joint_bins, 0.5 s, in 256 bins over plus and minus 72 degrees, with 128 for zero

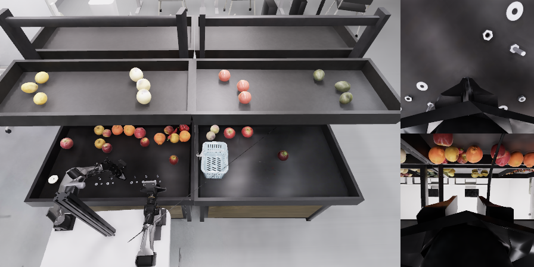R joints 0 12 -5 2 19 -2, 188 -295 274, 94 -1 -34, 1 100 -1, 29. L joints -39 138 -87 -3 39 3, 350 11 25, 8 -9 -99, 63 77 -2, 3. Camera -445 -565 1627, 60 -2 -80, -4 -100 0

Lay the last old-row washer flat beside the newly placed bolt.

128 128 128 128 128 128 88 129 124 125 128 134 128 97
